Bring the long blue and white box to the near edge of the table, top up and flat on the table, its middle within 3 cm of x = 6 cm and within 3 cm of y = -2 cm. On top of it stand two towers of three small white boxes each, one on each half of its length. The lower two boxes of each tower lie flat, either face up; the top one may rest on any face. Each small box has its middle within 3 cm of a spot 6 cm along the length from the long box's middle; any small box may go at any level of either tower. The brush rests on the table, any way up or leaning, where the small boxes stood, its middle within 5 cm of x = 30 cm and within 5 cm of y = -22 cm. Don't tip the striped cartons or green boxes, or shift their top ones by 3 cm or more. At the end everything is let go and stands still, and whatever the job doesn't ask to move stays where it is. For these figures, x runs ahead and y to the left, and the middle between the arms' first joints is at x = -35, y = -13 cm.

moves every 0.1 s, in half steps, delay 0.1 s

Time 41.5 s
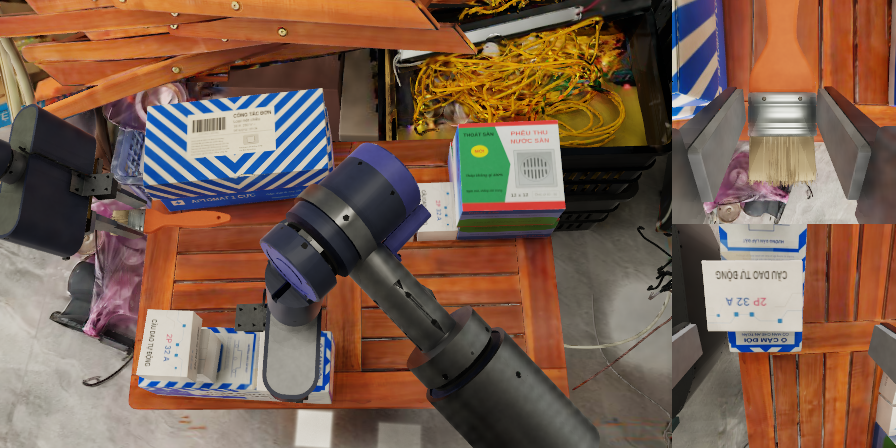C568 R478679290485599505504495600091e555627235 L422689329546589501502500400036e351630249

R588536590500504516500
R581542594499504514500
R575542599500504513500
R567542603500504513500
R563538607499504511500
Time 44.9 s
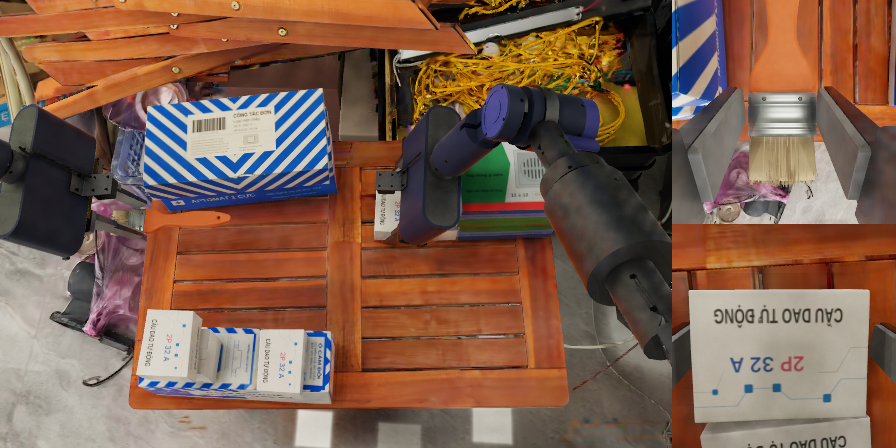C568 R505715341467594507509496600091e556603260 L422689329546589501502500400036e351630249

hold
R500500500500500500460
R500500500500500500460
R500500500500500500460
R502500499500500500460
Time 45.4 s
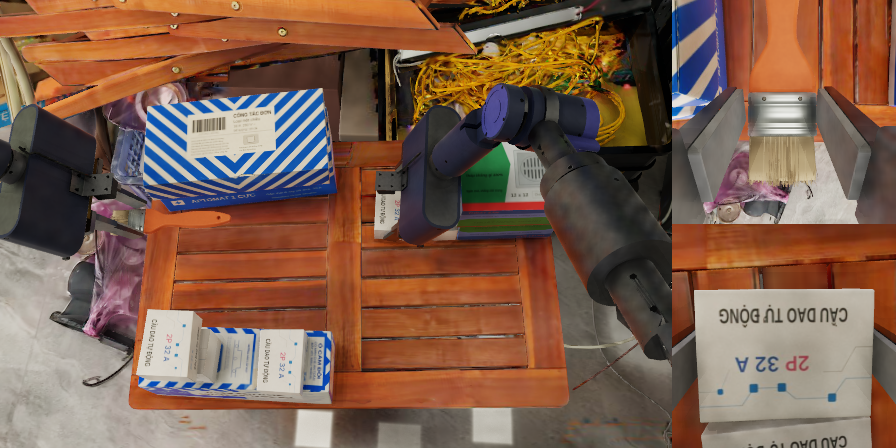C568 R505715341467594507509496600078e556603260 L422689329546589501502500400036e351630249

R500500500500500500460
R492482499
R482462497
R469440479
R459424461
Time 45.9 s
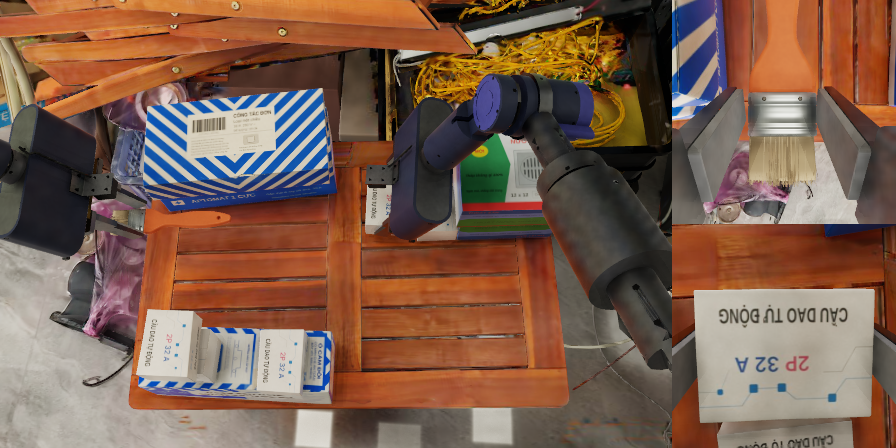C568 R501708341466594507509496600078e558608257 L422689329546589501502500400036e351630249

R451420431
R447418411
R447426395500496500490
R446430394
R442444389
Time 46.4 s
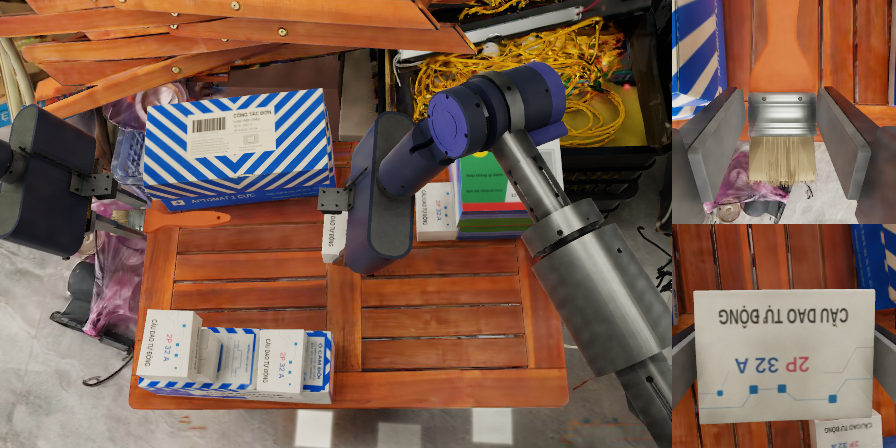C568 R488687321466594507508496600078e564623243 L422689329546589501502500400036e351630249

R438456385e473540438
R435474379500496500490e467538431
R433486376
R449514404
R464536431
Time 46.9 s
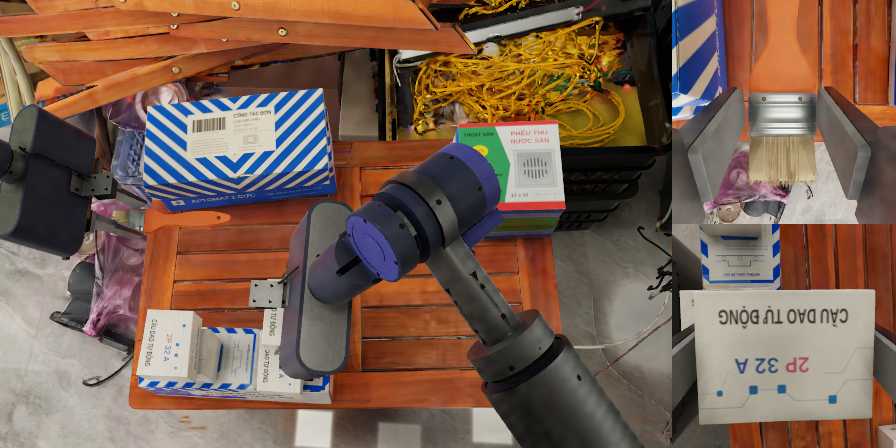C568 R471679291466594506506496600078e559632229 L422689329546589501502500400036e351630249

R484536466
R497530490
R502516499
R502504499
hold
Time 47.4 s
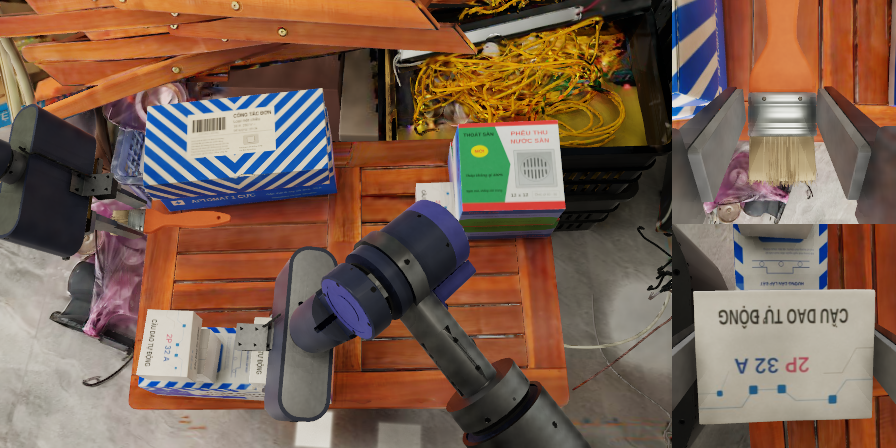C568 R468686284466594506506496600078e557635223 L422689329546589501502500400036e351630249

hold
R502500499500500500514
R500498500500500500513
R504472499500500500509
R509448498
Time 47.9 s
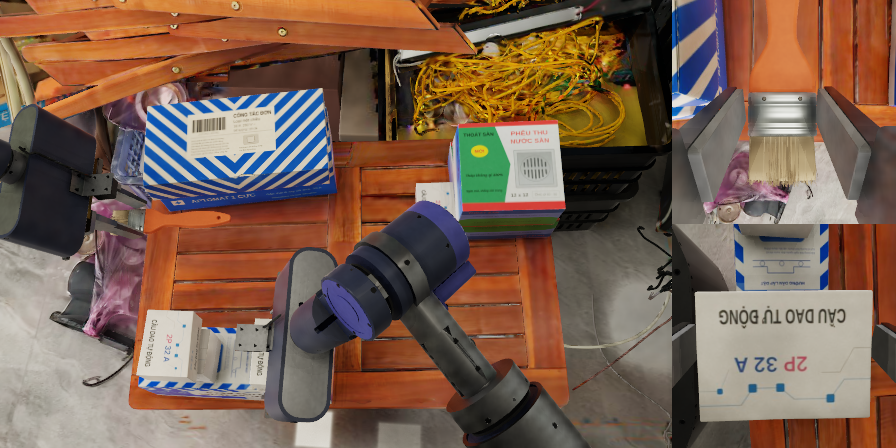C568 R469685284466594505506496600091e557635224 L422689329546589501502500400036e351630249

R516410500
R522380505
R550422546502500493500
R577478584502500487500
R589528600501500483500
